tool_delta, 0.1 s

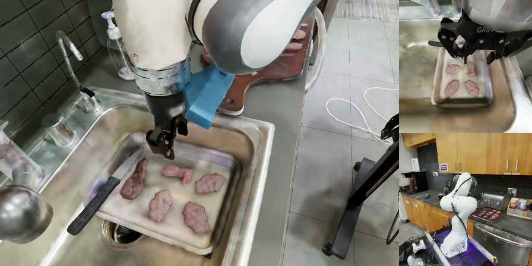R -76 417 310, -2 100 -2, 37 2 93, 62. Camera 422, -5 78 63, 100 7 0

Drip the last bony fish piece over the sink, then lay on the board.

R504493523497501499499
